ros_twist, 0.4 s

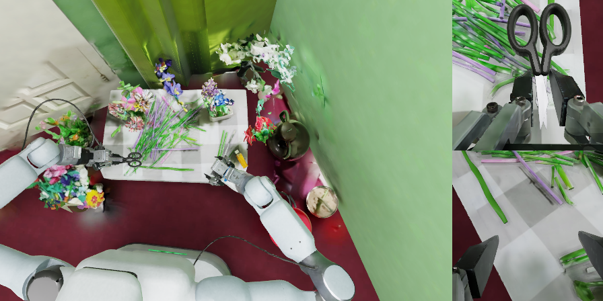R 402 -140 89, 30 61 -74, 90 -43 1, 75. L 386 206 81, 9 -67 -74, -99 -13 0, 16. Camera 267 -216 1441, 15 2 -99, 11 -99 0

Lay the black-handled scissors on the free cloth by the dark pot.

right_twist: {linear: {x: 0.031, y: -0.232, z: -0.054}, angular: {x: 0.02, y: 0.00, z: -1.10}}
right_gripper: {position: 0.076}
left_twist: {linear: {x: 0.150, y: 0.176, z: -0.067}, angular: {x: 0.00, y: 0.01, z: 0.29}}
left_gripper: {position: 0.000}
